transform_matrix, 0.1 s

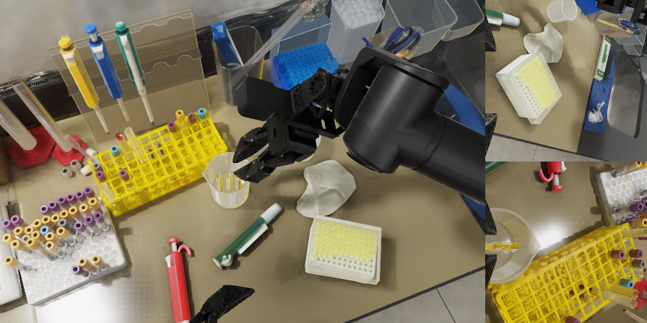R 462 -108 121, 16 55 -82, 96 -29 0, 21. L 211 -58 200, 33 -76 -56, -92 -40 0, 60. Camera 150 2 832, 40 -15 -90, -35 -94 0
right matrix: 0.233 0.958 0.164 0.462 0.787 -0.285 0.547 -0.108 0.571 0.002 -0.821 0.121; gripper: 0.021
left matrix: 0.224 -0.917 0.331 0.211 -0.512 -0.399 -0.761 -0.058 0.829 0.001 -0.559 0.200; gripper: 0.060

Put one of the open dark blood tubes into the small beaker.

right matrix: 0.232 0.958 0.169 0.463 0.788 -0.287 0.545 -0.109 0.571 0.007 -0.821 0.128
left matrix: 0.224 -0.917 0.330 0.211 -0.512 -0.399 -0.761 -0.058 0.829 0.001 -0.559 0.200
